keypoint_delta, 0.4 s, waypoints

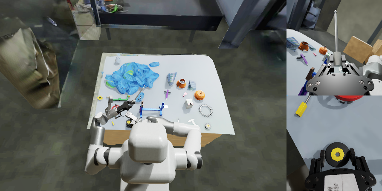R -111 1227 468, -59 72 37, 52 0 85, 51. L -70 976 527, 88 -22 42, 28 -47 -84, 16. Camera 1243, 1 86 51, 100 -1 0

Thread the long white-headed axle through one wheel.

R499466501504498509494498492 L500500500497505509503495491
